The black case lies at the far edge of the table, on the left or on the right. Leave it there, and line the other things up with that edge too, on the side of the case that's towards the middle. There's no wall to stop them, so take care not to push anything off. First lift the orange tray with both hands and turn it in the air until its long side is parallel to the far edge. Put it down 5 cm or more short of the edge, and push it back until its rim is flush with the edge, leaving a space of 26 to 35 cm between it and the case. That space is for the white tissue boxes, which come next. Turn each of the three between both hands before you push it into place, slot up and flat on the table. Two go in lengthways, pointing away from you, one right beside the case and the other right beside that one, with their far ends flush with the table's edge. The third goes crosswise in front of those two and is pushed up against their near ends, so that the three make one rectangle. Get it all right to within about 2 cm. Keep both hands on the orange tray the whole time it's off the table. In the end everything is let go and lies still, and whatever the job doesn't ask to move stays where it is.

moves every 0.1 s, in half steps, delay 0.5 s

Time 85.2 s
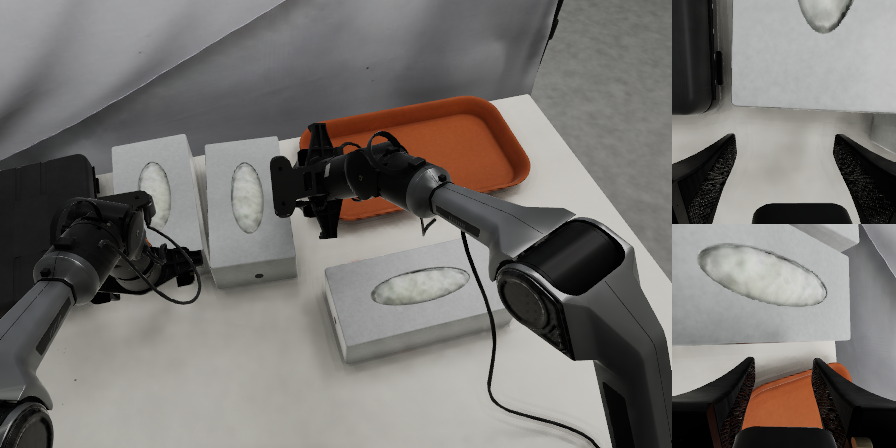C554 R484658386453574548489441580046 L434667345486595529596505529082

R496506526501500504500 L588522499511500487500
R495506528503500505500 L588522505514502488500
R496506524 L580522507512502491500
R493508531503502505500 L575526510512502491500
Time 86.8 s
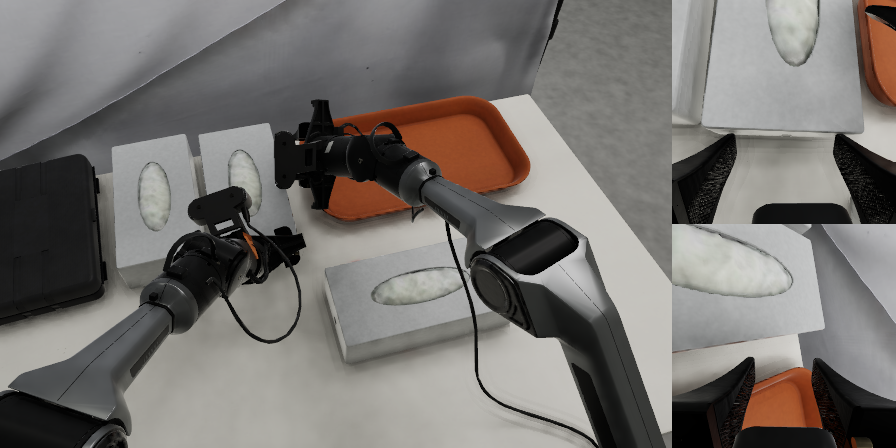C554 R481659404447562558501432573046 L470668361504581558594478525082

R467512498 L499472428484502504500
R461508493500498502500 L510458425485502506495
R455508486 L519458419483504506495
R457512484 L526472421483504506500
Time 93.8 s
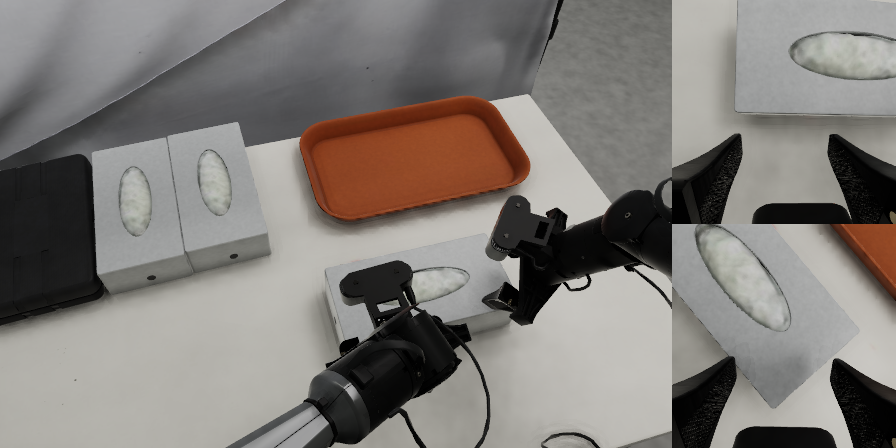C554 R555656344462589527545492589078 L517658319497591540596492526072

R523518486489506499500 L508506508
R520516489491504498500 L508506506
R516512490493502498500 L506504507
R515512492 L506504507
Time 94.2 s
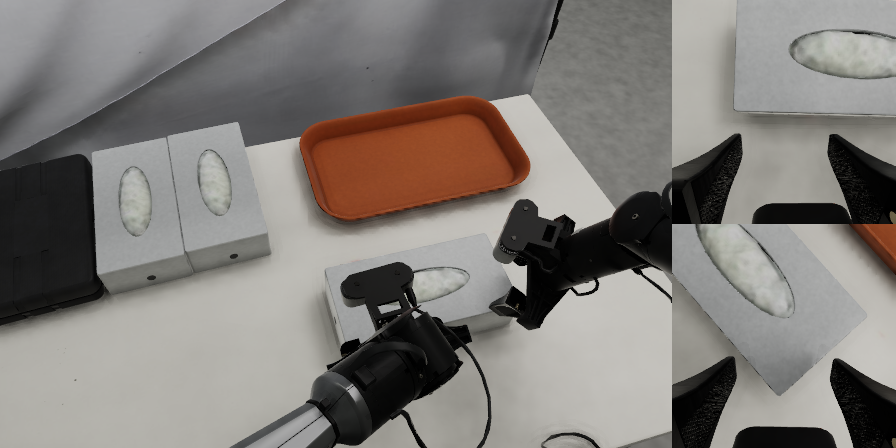C554 R557657342463590523547496588078 L517658319497591540596492526072

R515510492 L505504505
R515508494 L505504505
R511506495 L505502505
R507506494 L503500503
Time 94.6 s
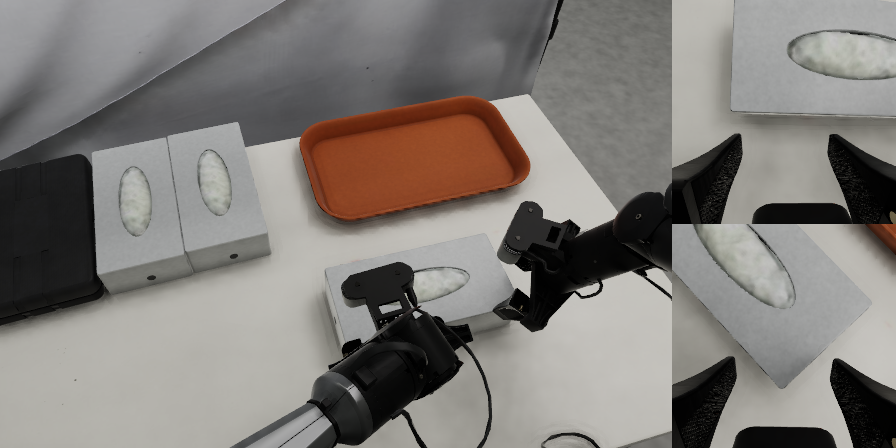C554 R558659341463591521549500587078 L517659319498591541596491526072

R503504497
hold
hold
hold
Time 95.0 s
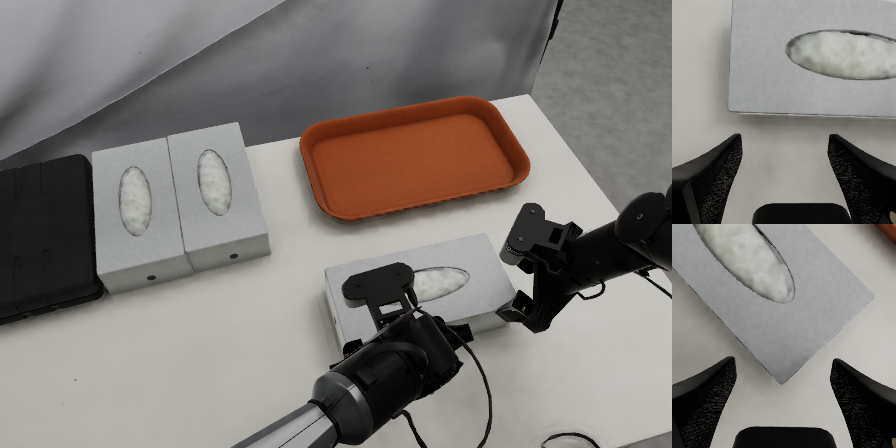C554 R560659341464591520549500587078 L518659319498591541596490527072

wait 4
R495512505500496500507 L500522506
R490524511500490500507 L499544511502502500500
R487540516502484500511 L497566511
R484550520504482501507 L492582508
R487548524506488500508 L491560504
R490544519506494500505 L493534504
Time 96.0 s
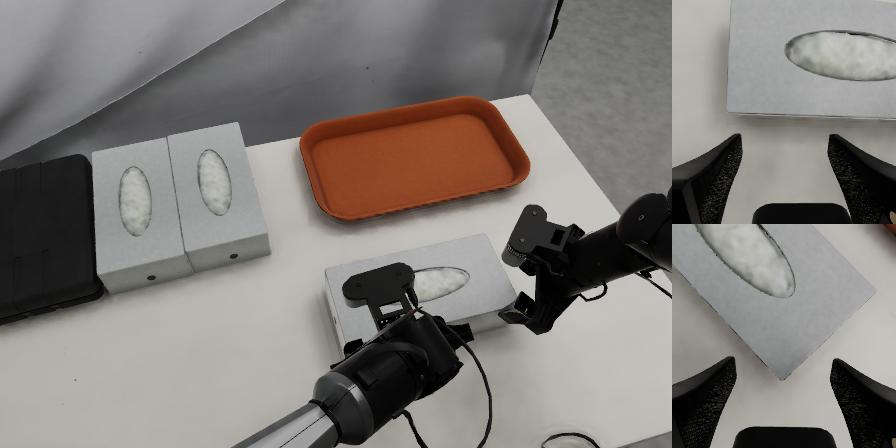C554 R560660340464591519549501587081 L518659320499591542596489527072

R484526518 L489512513
R478510520 L486504520
R456500513 L463504516
R438496507 L442502506
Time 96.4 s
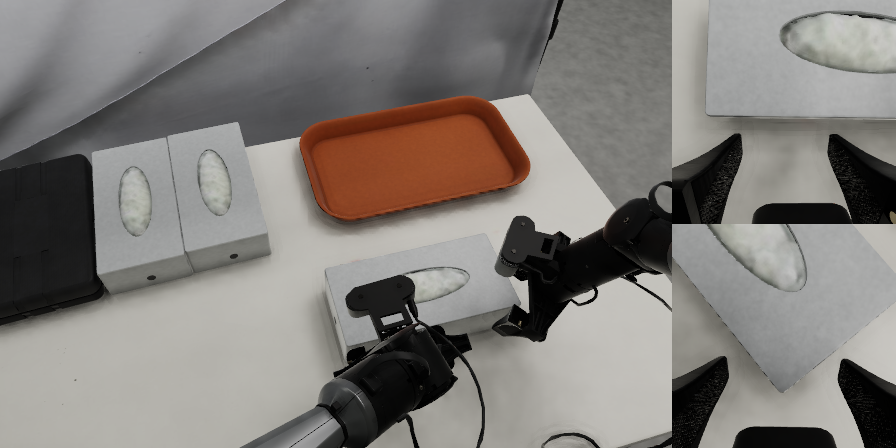C554 R559667341463592514542503591092 L519668321500591543596488525072

R419492506505502503500 L419502498
R409492500 L408498494
R430494499 L432494499
R430494499 L431494497500500502500
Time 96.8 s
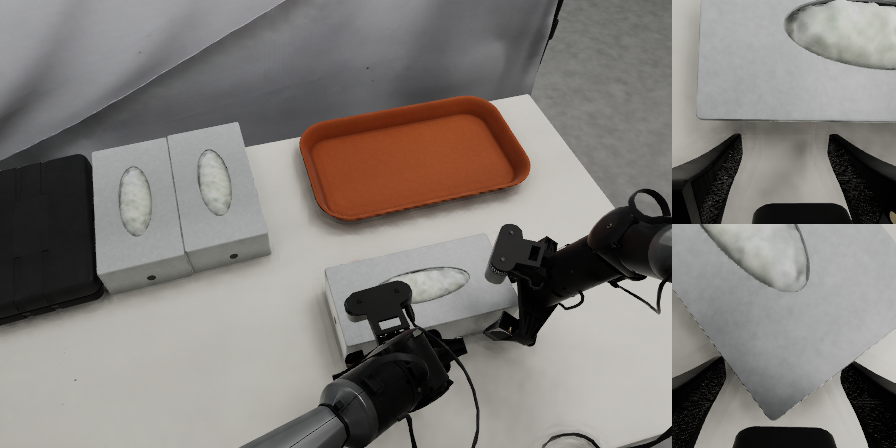C554 R557673342463592513539502592096 L518671322499591542596489525072

R422494501 L424494494
R435494502 L437494495
R429492503 L429494497
R423492505 L423496497502498500500
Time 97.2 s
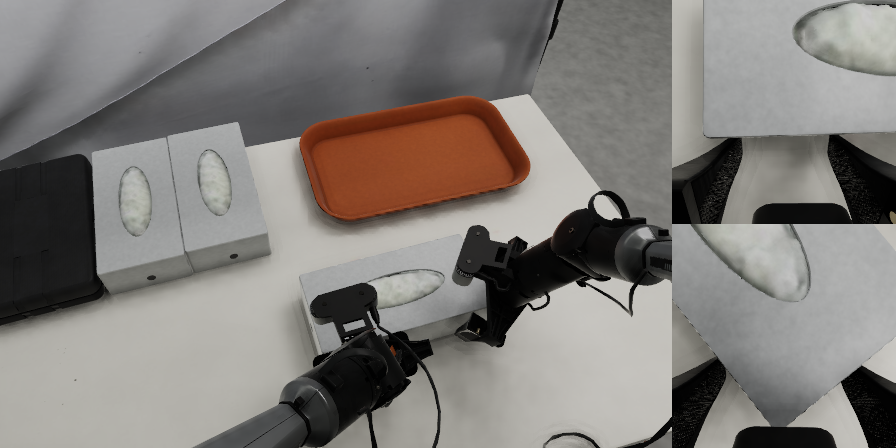C554 R545672341463592514539501592096 L505673321499591541596489527072

R434492508506498500500 L437496495
R428490508507498502500 L431496497
R419488508507498502500 L422496495
R432488509507498502500 L437494495
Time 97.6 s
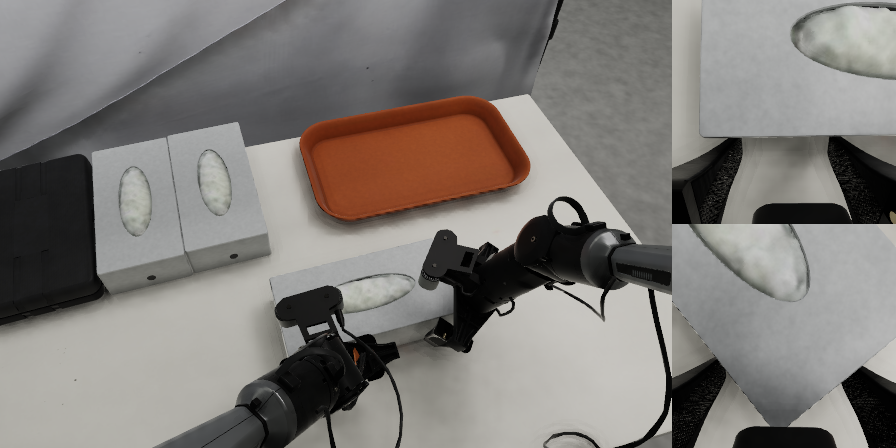C554 R536673340463592513541503591096 L497672319498591541596490527072

R426488508505500503500 L431496497
R420488510507498502500 L425496496
R431488511507498502500 L437496495500498500500
R424486511507498504500 L431498497
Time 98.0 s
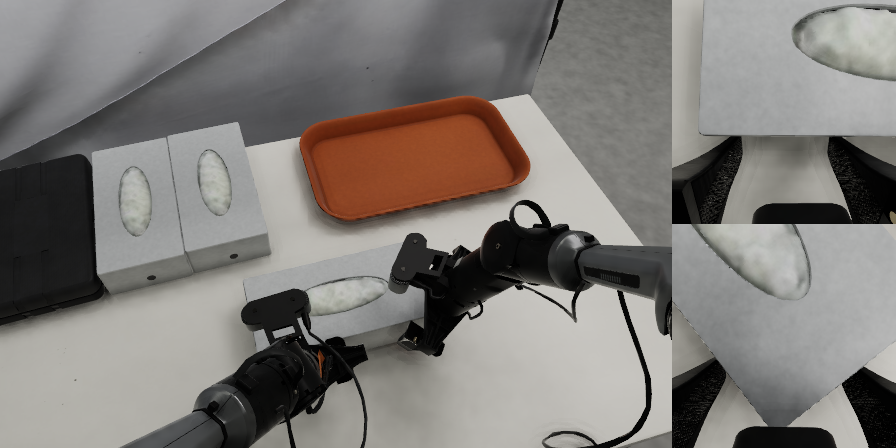C554 R525673338463592513540503592096 L486672318498591542596489527072

R416486511507500504500 L425498496
R429486512507500504500 L439498495
R422484511507500504500 L433498496
R414484511507498504500 L425496498
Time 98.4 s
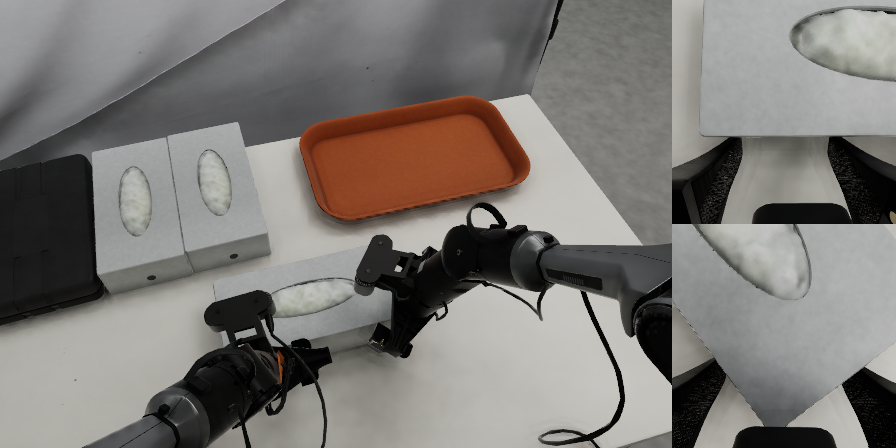C554 R514673338463592512539503592096 L474672318497591542596490526072

R428484510505498505500 L439496497
R422484509 L432498500
R420484510 L430498501
R428484510 L440498500
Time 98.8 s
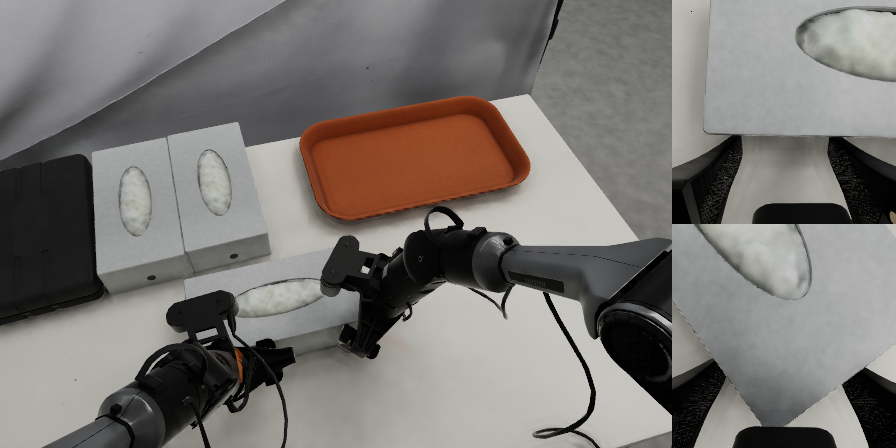C554 R505674338464592513539503592096 L465672318497591542596491527072

R432484509 L443496504
R439484511 L450496506
R441484513505500503500 L454496507
R447484509505498505500 L458494506
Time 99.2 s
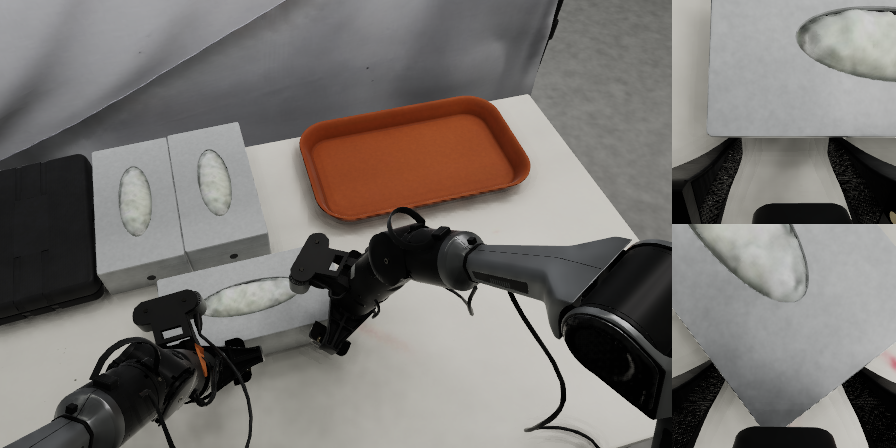C554 R494674339463592513539502592096 L454672318497591541596490527072

R456484507503498505500 L470494505
R463484507503498505500 L475494508
R465484509505498505500 L478494510
R466482511505498505500 L478494512
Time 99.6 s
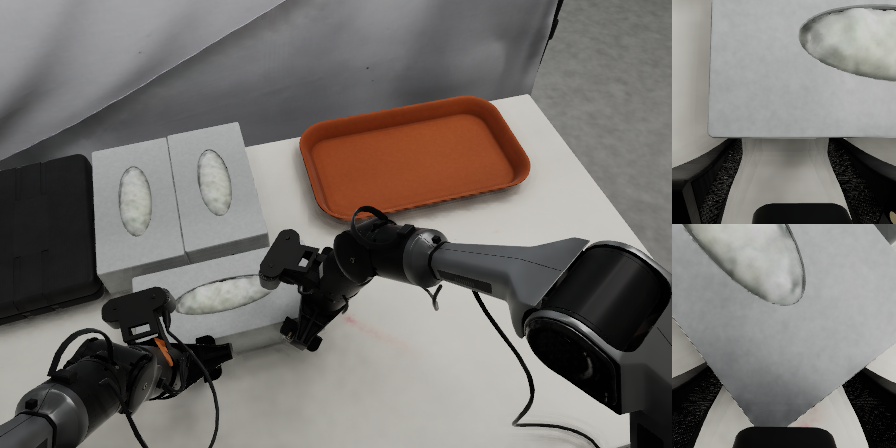C554 R487674340464592513539502592096 L447672319498591541596490527072

R466482511505498505500 L481494513
R466482511503498505500 L481494513
R466482511503500505500 L480496511
R471484507505500505500 L485498508
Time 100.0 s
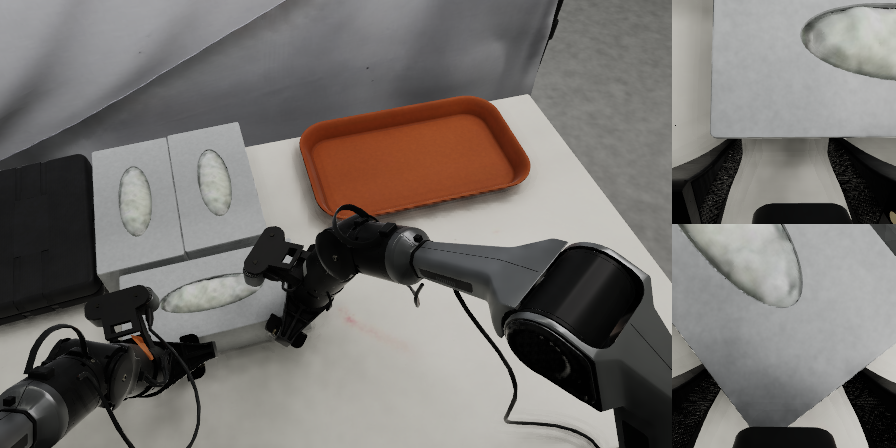C554 R483674341464592513539502592096 L442673319498591540596490527072

R476482504505500505500 L491500504
R480482503505498505500 L493500504
R480482503505498505500 L495500503
R481482505505498505500 L495500503
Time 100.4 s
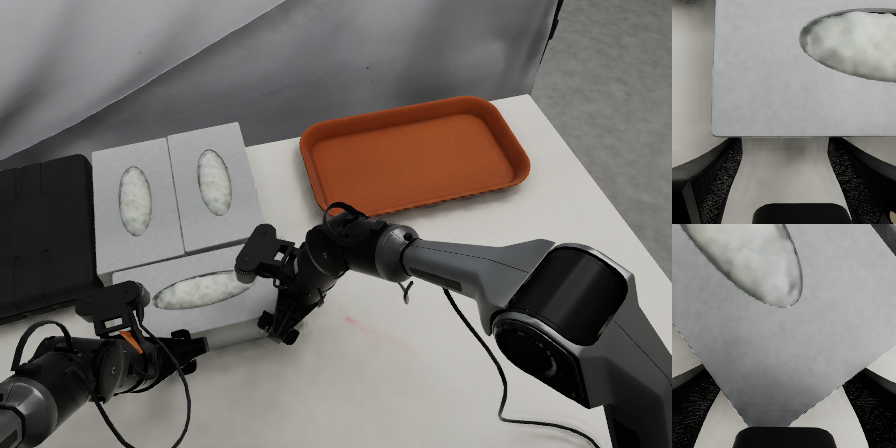C554 R480674343464592513539502592096 L439672321498591542596490527072

R480482503505498505500 L495498503
R482484502503498505500 L495498503
R486488501 L497498503
R492490502
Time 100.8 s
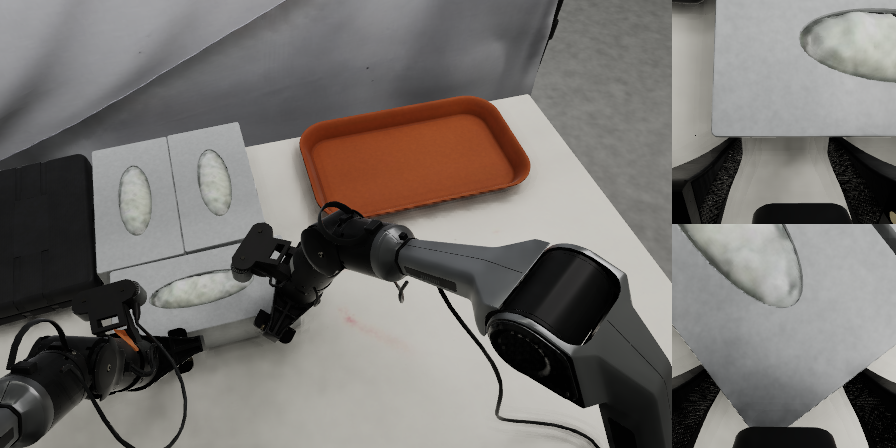C554 R479674343464593513539502592096 L439672321498591541596490527072

R496494501
R496496501
R496496501
R496496501
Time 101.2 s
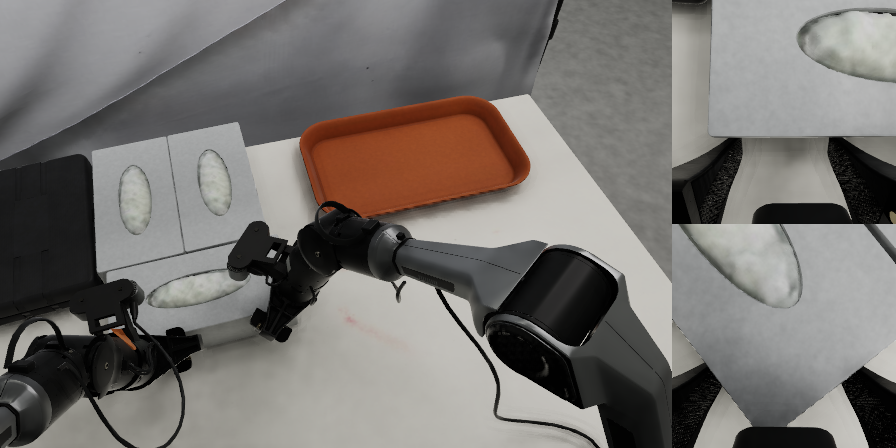C554 R478673343464592514539501592096 L438672321498591541596489527072

R498496500
hold
R513492493 L504494484
R526486487 L509488471
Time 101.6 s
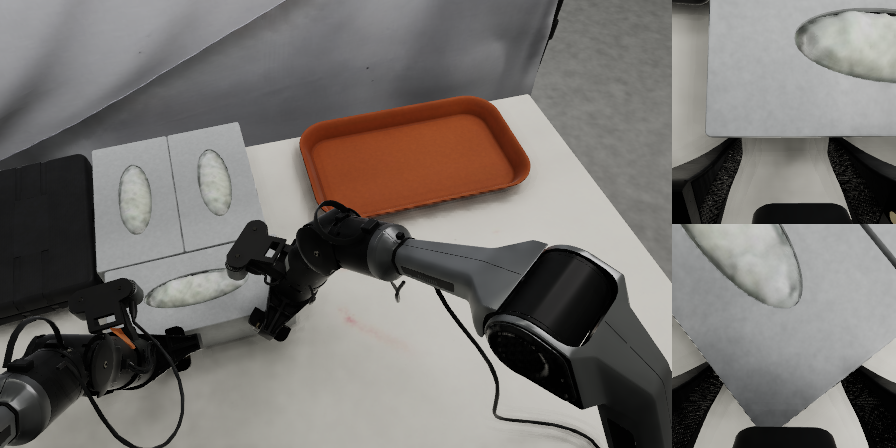C554 R477673343463592514538501592096 L438672321498591541596489528072

R532476482 L507476463
R534472479 L506468459
R538462472 L502454450
R544452462497502495500 L499444438
R550448452494502493500 L493440430495502503500
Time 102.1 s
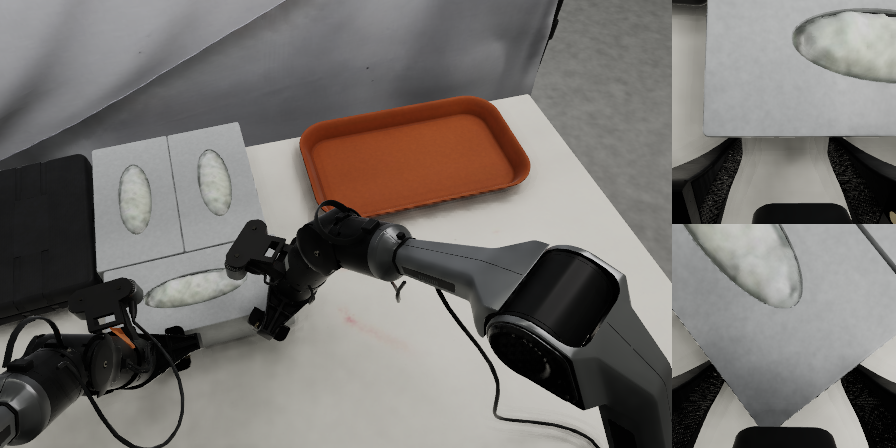C554 R477671343461591515538501593096 L438671321498591542595489528072

R553448450494502493500 L486440427493502504500
R548464461494502491500 L481458441493502504500
R543480473496502491500 L478474454493502504500
R533500485496504491500 L484492467494502501500
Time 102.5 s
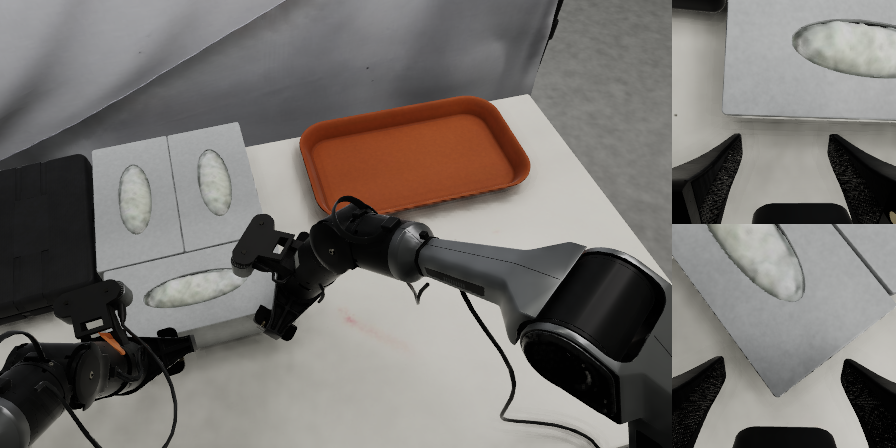C554 R480664340459590516537500593096 L438664317499590544595487529072

R529512491496502491500 L492502475494502501500
R523516494496502491500 L499506480
R523516494496502491500 L501508481
R523516494496502493500 L501508481
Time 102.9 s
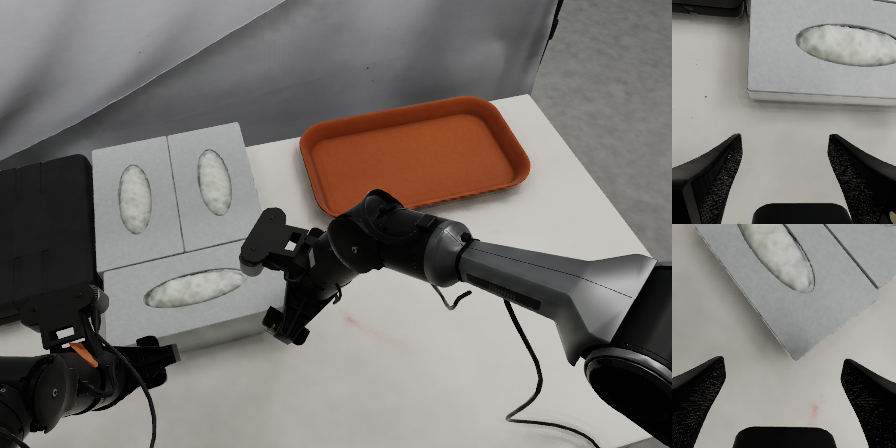C554 R484652334458590516537501593096 L436653310498590544595488529072

R521516495496502493500 L501508481
R517512496497502495500 L500506485
R512508499 L500504492
R506504500 L501502496
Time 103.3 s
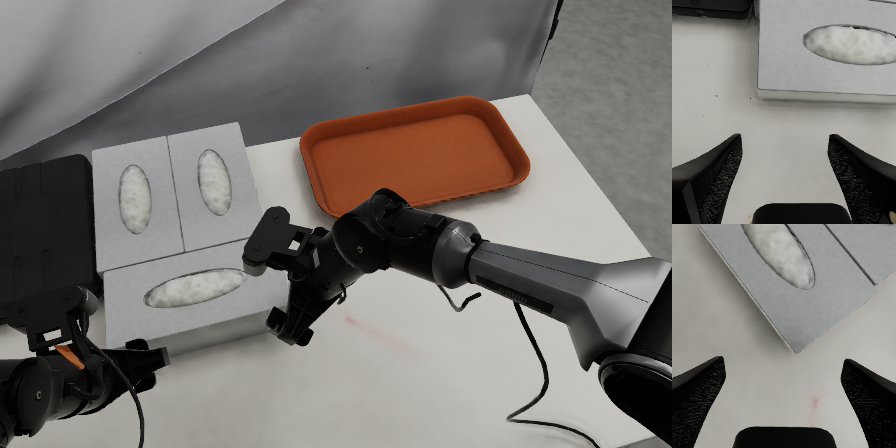C554 R485651333459590516537500593096 L435652309498590544595489528072

hold
hold
hold
hold
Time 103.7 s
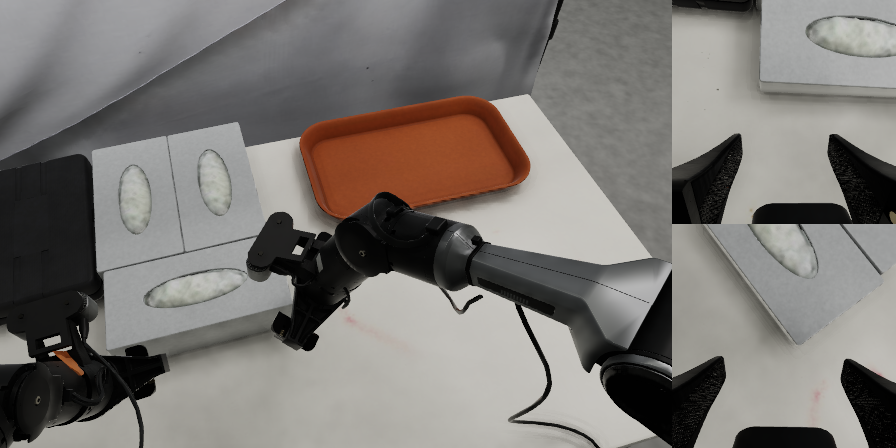C554 R487653332461591515537501593096 L435653307498591542595489528072

hold
hold
hold
hold
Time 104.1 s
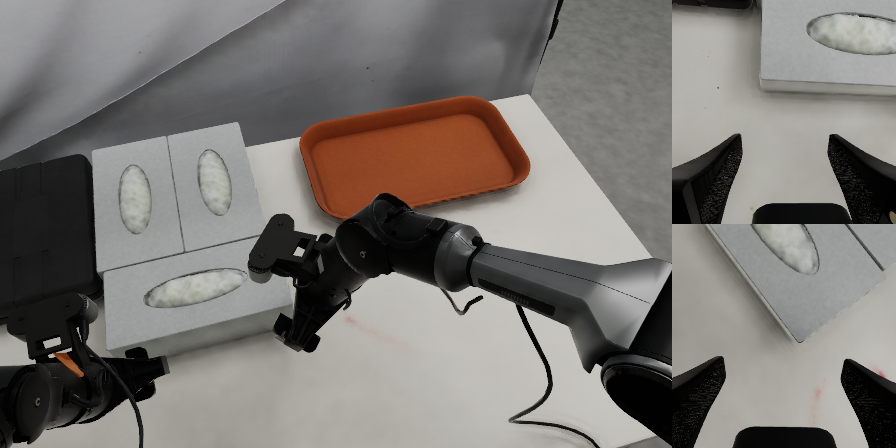C554 R487653332462591515537501593096 L435653306498591542595490528072

hold
hold
hold
hold
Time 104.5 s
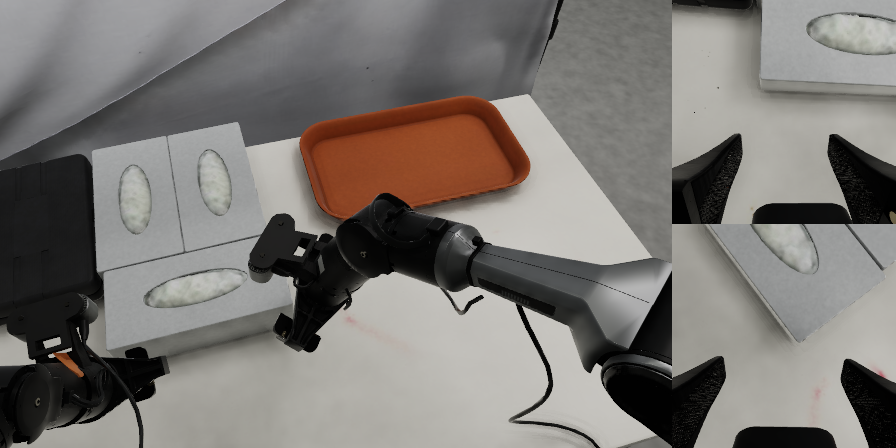C554 R487653332462591515537501593096 L435653306498591542595490528072

hold
hold
hold
hold
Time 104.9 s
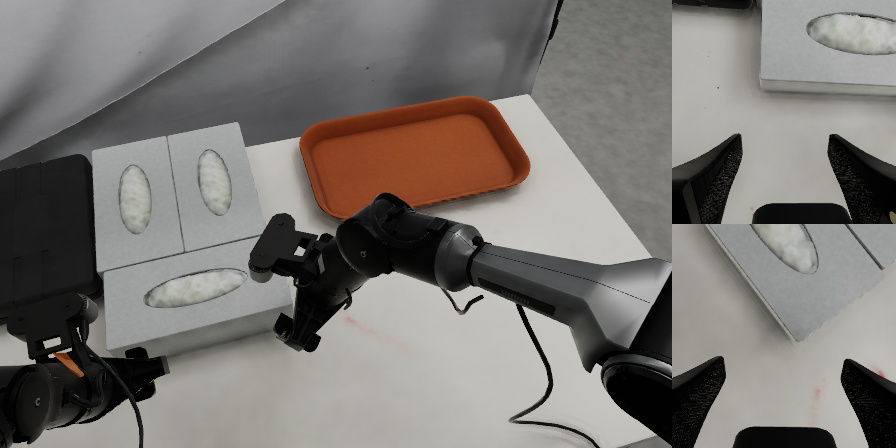C554 R487653332462591515538501593096 L435653306498591542595490528072

done
